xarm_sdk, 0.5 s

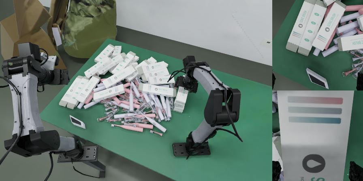R 331 -315 128, 17 -8 -98, -40 -92 0, 79. L 276 356 323, 47 -1 -88, 0 -100 2, 94. Camera -173 4 884, 56 -2 -83, -4 -100 0
right.set_servo_cartesian([331.1, -315.1, 128.4, 179.7, -11.1, -23.3])
right.set_gripper_position(716)
left.set_servo_cartesian([275.5, 356.3, 322.5, 179.0, -28.1, 0.7])
left.set_gripper_position(850)

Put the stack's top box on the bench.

right.set_servo_cartesian([331.2, -314.8, 128.9, 180.0, -11.1, -23.4])
right.set_gripper_position(166)
